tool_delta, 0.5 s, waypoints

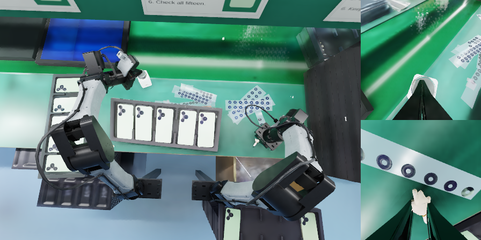R 365 767 72, -1 100 -1, 64 0 -77, 24. L -176 669 351, 65 57 50, 62 0 -79, 0. Camera 780, 0 98 20, 100 0 0

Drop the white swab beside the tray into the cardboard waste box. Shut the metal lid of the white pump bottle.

R490533439500498500476 L525525463500483513526
